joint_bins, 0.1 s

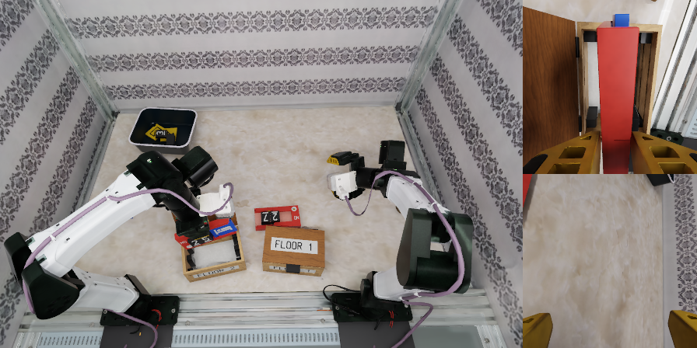R joints -8 82 46 -18 -50 -109, 339 -230 131, 49 69 -54, 64 13 75, 71. L joints -46 78 78 -84 8 31, 152 120 196, -1 -17 -98, -97 -23 6, 16. Camera -167 -41 893, 56 2 -83, -1 -100 -3

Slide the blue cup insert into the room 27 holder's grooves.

128 128 128 128 128 128 192 128 127 125 130 128 128 0
